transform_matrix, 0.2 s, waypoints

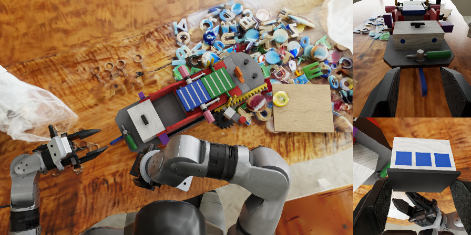R 166 78 139, 6 39 -92, -96 28 5, 57. L 226 187 106, 44 -87 -21, -89 -45 -2, 40. Camera 117 -2 846, 23 1 -97, 4 -100 0
right matrix: -0.274 -0.960 0.065 0.166 -0.880 0.277 0.386 0.078 -0.388 0.049 -0.920 0.139; gripper: 0.057
left matrix: 0.077 -0.894 0.441 0.226 -0.193 -0.447 -0.873 0.187 0.978 -0.018 -0.207 0.106; gripper: 0.040

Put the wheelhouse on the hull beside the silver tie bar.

right matrix: -0.334 -0.940 0.073 0.178 -0.872 0.337 0.355 0.075 -0.359 0.055 -0.932 0.153; gripper: 0.016
left matrix: 0.076 -0.895 0.440 0.226 -0.192 -0.446 -0.874 0.187 0.978 -0.018 -0.206 0.106
